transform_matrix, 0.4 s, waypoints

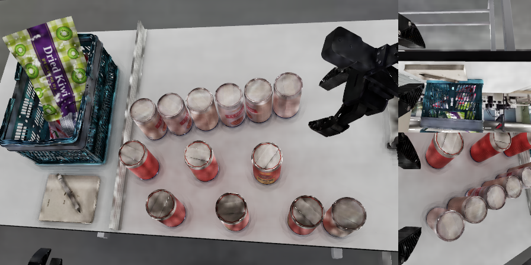R 485 -328 160, 16 50 -85, 95 -31 -1, 85. L 183 289 32, 95 -4 -31, 31 -2 95, 54. Camera 145 -206 866, 38 16 -91, 3 -99 -16
right matrix: 0.270 0.949 0.162 0.485 0.804 -0.315 0.504 -0.328 0.530 -0.005 -0.848 0.160; gripper: 0.085
left matrix: 0.044 0.305 0.951 0.183 0.999 -0.019 -0.040 0.289 0.006 0.952 -0.306 0.032; gripper: 0.054

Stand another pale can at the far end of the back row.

right matrix: 0.326 0.923 0.203 0.551 0.784 -0.384 0.487 -0.307 0.528 0.001 -0.850 0.126; gripper: 0.086
left matrix: 0.044 0.303 0.952 0.183 0.999 -0.019 -0.040 0.289 0.006 0.953 -0.304 0.032; gripper: 0.055
